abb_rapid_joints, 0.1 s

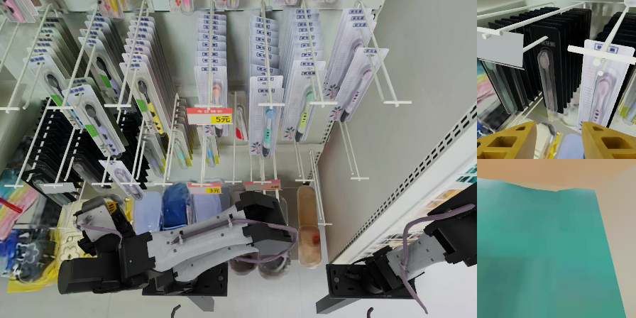R joints -65 91 94 -60 -47 -47, 270 -508 789, 83 -1 -56, -3 -100 -2, 94. L joints 105 32 21 -35 72 47, 113 404 668, 85 47 -23, 48 -88 -3, 30. Camera -151 80 1371, 49 2 -87, 1 -100 -2
T_ROB_R: MoveAbsJ [-64.5,90.7,93.9,-60.2,-47.4,-47.4], vmax, fine, tool0;
T_ROB_R: g_MoveTo 93.9;
T_ROB_L: MoveAbsJ [105.5,32.2,20.8,-35.3,71.6,46.5], vmax, fine, tool0;
T_ROB_L: g_MoveTo 30.5;

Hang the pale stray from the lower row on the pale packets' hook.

T_ROB_R: g_MoveTo 94.0;
T_ROB_L: MoveAbsJ [103.2,32.1,19.4,-37.1,70.8,49.2], vmax, fine, tool0;
T_ROB_L: g_MoveTo 30.8;
